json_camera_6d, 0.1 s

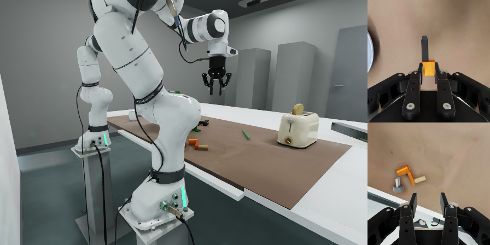R 152 -139 890, -1 98 21, 90 10 -42, 42. L -243 -96 1527, -11 99 10, -75 -2 -66, 22. Camera 327, 0 -98 -22
{"right": {"position": [0.152, -0.139, 0.890], "rotation": [0.433, -0.187, 0.882, 0.902, 0.099, -0.421], "gripper": 0.042}, "left": {"position": [-0.243, -0.096, 1.527], "rotation": [0.651, 0.143, -0.745, -0.752, -0.016, -0.659], "gripper": 0.022}}

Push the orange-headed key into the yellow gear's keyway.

{"right": {"position": [0.152, -0.139, 0.890], "rotation": [0.433, -0.187, 0.882, 0.901, 0.100, -0.421], "gripper": 0.042}, "left": {"position": [-0.238, -0.121, 1.513], "rotation": [0.646, 0.166, -0.745, -0.703, -0.252, -0.665], "gripper": 0.000}}
